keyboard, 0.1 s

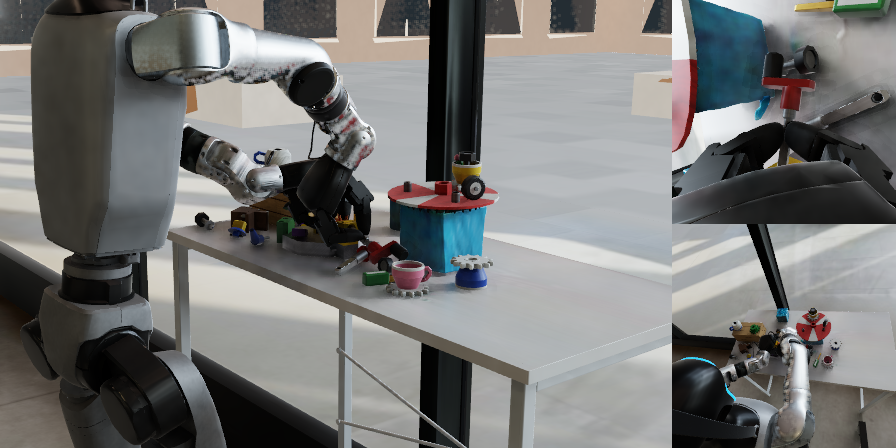R 39 328 1359, 64 75 13, -66 63 -40, 0, tips -23 78 120, -21 83 114, -53 38 50. L 3 329 1422, 56 79 -25, 79 -43 44, 20, tips 21 70 121, 22 94 123, 50 39 48. Camera 372, 0 22 97, 100 -1 0

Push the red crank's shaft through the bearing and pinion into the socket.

R> d3 s4 i3 q1 j1 z19 thumb -1 -4 1 index -1 2 1 L> x20
